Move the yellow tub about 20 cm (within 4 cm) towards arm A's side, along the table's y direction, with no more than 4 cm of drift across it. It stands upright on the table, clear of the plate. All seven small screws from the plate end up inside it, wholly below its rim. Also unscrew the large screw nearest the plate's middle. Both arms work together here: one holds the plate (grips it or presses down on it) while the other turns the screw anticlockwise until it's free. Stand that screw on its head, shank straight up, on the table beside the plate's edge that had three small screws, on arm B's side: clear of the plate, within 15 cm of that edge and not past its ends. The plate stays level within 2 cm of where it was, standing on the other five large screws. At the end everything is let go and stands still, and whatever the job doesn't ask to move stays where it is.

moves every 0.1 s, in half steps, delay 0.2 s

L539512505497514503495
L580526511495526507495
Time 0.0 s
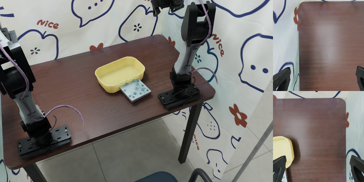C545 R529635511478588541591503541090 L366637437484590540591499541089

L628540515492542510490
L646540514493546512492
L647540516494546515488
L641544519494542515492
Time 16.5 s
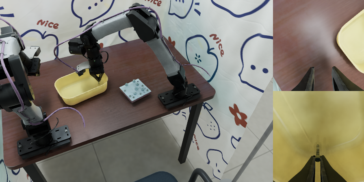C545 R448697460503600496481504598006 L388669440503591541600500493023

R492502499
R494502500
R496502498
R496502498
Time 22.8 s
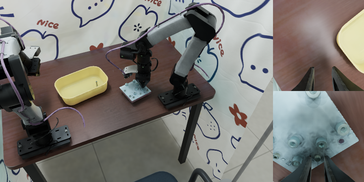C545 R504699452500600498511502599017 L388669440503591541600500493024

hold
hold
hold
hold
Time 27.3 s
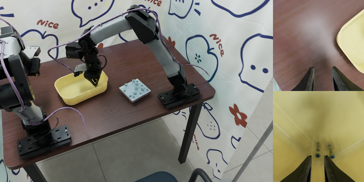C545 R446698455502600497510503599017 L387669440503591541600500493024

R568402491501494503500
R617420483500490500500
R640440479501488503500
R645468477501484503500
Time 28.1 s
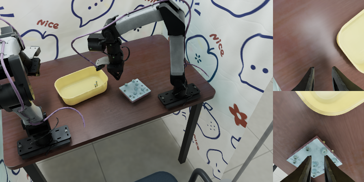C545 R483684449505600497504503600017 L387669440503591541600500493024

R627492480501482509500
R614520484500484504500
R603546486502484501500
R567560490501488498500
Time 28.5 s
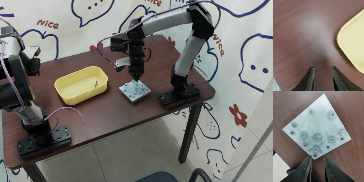C545 R500683446500600497499503600017 L387669440503591541600500493024

R530558495501490503500
R496532500501492509500
R484516502502494512500
R483504504502494512500
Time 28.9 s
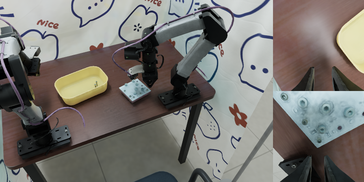C545 R511693444505600497495503600017 L387669440503591541600500493024

R488502502501494507500
R493502501502494505500
R495502502500496504500
hold
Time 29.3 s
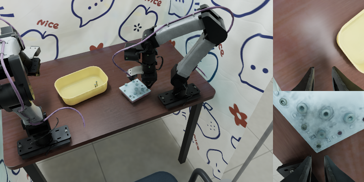C545 R509693444503600497494503600017 L387669440503591541600500493024

hold
hold
hold
hold
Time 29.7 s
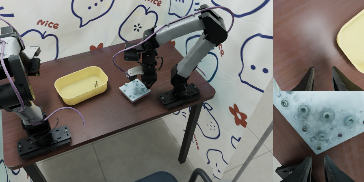C545 R509693444501600497492503600017 L387669440503591541600500493024

hold
R500510500500498500500
R499518502500494500500
R499522502500492500500
R495520502500492500500
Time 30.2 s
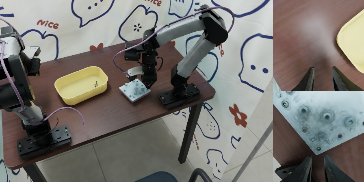C545 R509694444501600497491503600017 L387669440503591541600500493024

R494518504
R495520502
R497520503
R497518503
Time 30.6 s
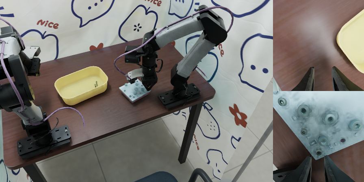C545 R509697444501600497488503599017 L387669440503591541600500493024

R497512503
R497506501
hold
hold
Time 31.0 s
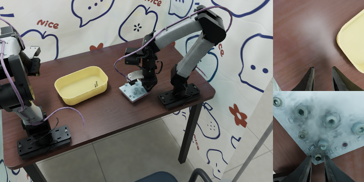C545 R509699445500600497487503599017 L387669440503591541600500493024

hold
hold
R502502501501502498489
R500502500501502498489
hold
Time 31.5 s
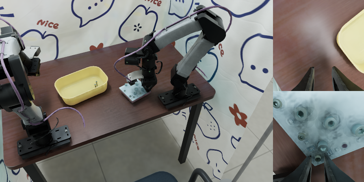C545 R509699445501600497487503599009 L387669440503591541600500493024

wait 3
R500484500500502500506
R500468500
R497434501
R494402500
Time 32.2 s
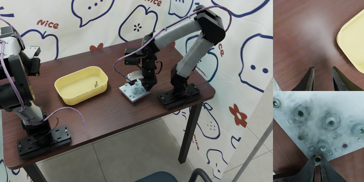C545 R509699445501600497487503599007 L387669440503591541600500493024

R460392503
R429398506500498500500
R401436509500496496500
R383470511499494493500
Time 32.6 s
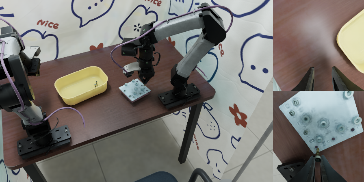C545 R501683446497600498487502599007 L387669440503591541600500493024

R374490512500494496500
R361490513500492500500
R351488511500490506500
R348488512500488506500
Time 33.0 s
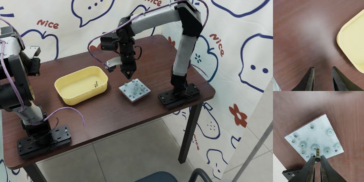C545 R478682448504600497487503599007 L387669440503591541600500493024

R352490509500488504500
R356490508501488503500
R379514505501488498500
R402540501500488496500
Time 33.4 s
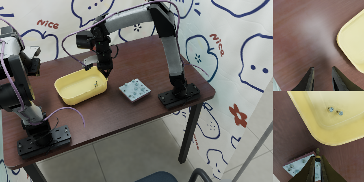C545 R451682451499600498484502599007 L387669440503591541600500493024

R447574498499490493500
R476592495499492493500
R491582494499494497500
R491568494501494503500
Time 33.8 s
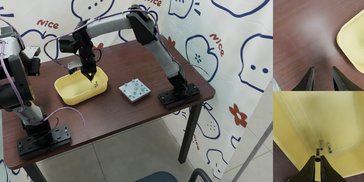C545 R442694452503600497482503598007 L387669440503591541600500493024

R487540495500494504500
R485520494500494504500
R487508495500494504500
R491506494
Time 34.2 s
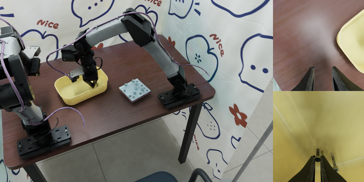C545 R442700452502600497481503598007 L387669440503591541600500493024

R496506494
R499506493
R500506494
R502504496
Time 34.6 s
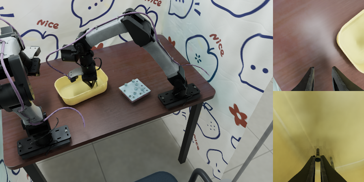C545 R441700452501600498480503598007 L387669440503591541600500493024

R501504498
hold
hold
hold
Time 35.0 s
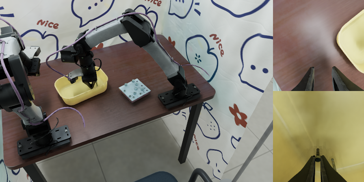C545 R441701452502600498479503598007 L387669440503591541600500493024

hold
R500498500500500500514
R500500500500500500510
R500498500500500500506
hold
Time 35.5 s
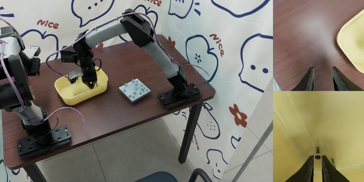C545 R441701452502600498479503598018 L387669440503591541600500493024

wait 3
R500468500
R500438500
R519398495
R542372491499496502500
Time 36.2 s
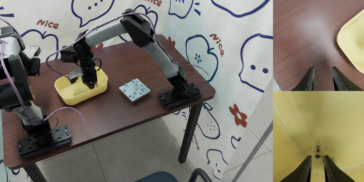C545 R441698452502600497479503598017 L387669440503591541600500493024

R594390482500490500500
R627408474501484503500
R654442467499482502500
R653468469499480502500
